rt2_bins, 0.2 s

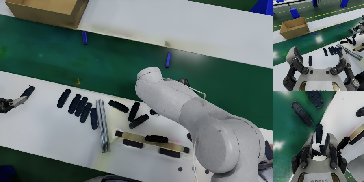R 466 -54 50, 12 -23 -96, -88 -48 0, 39. L 357 440 249, 89 -37 -26, -39 -92 -1, 126. Camera 135 -21 975, 37 9 -92, 23 -97 0

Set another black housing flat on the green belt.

0 126 131 128 126 127 122 175 128 128 128 128 128 128 0
